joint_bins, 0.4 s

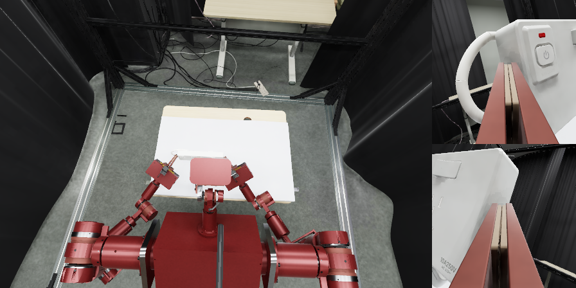R joints -47 85 61 -80 -12 -48 -8, 423 -50 226, 65 56 52, 43 -83 35, 0. L joints 43 76 -49 -87 -14 -32 19, 421 193 235, 73 -57 37, -51 -82 -25, 0. Camera 3 -21 1296, 42 2 -91, 4 -100 0

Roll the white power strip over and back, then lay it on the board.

136 127 132 141 121 92 117 0 119 131 136 147 139 89 138 0
